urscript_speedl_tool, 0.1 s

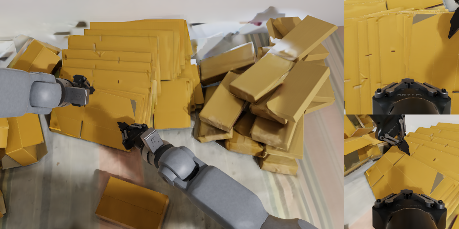R -171 928 461, -62 44 65, 72 0 69, 0. L -254 888 564, 21 81 55, -14 58 -80, 0. Camera 995, 0 88 47, 100 0 0

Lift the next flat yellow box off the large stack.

speedl(in_tool([0.000, 0.000, 0.000, 0.00, 0.00, 0.00]), a=5) # right
rq_move(255) # right
speedl(in_tool([0.002, 0.019, 0.001, 0.00, 0.00, 0.00]), a=5) # left
rq_move(255) # left
